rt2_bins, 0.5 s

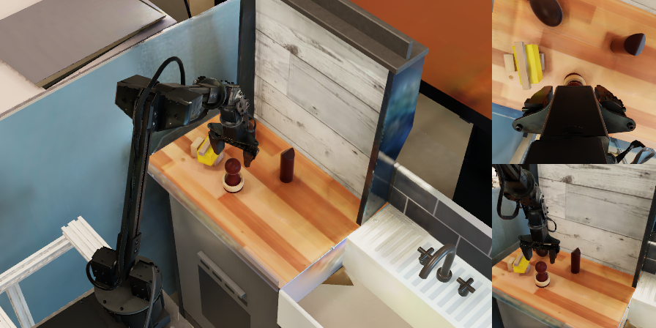R 326 161 87, 12 4 -99, 36 -93 0, 55. Camera -250 -575 1088, 42 52 -74, 77 -63 0

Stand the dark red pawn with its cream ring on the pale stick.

0 129 126 115 128 128 128 0
